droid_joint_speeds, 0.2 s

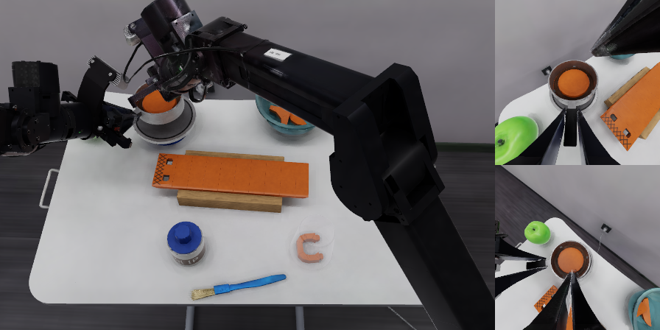R joints 43 141 125 -33 3 1, 478 120 162, 49 42 -77, 64 -77 0, 0. L joints -3 109 53 14 30 26, 450 195 106, 58 -54 -61, -66 -75 3, 16. Camera -33 -27 708, 53 1 -85, 0 -100 -1

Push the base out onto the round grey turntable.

[0.03, 0.02, 0.03, 0.04, 0.01, 0.01, 1.00, 0.01, -0.01, 0.00, -0.02, 0.01, 0.01, 1.00]
